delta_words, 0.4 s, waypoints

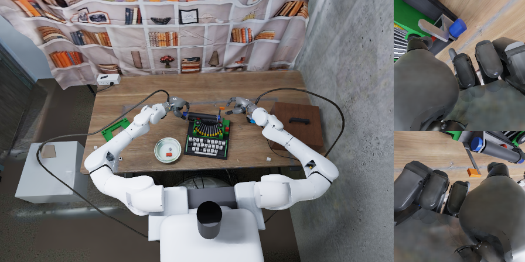R 161 1141 750, -58 81 1, -26 -17 -95, 44, tips -51 -138 234, -51 -194 235, -14 -138 140, 5 -143 133, 20 -150 124. L -81 1179 747, 21 98 -5, 14 2 99, 35, tips -67 146 221, -66 189 221, -32 150 130, -9 154 129, 2 168 111. Camera 1332, -1 88 47, 100 1 0

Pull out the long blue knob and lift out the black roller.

R left 19 down 1 near 18 ccw 4 tipright 11 close 1t500500500i500500500 L left 28 down 8 away 14 tipaway 1 tipright 3 open 3t500500500i500500500l500500500
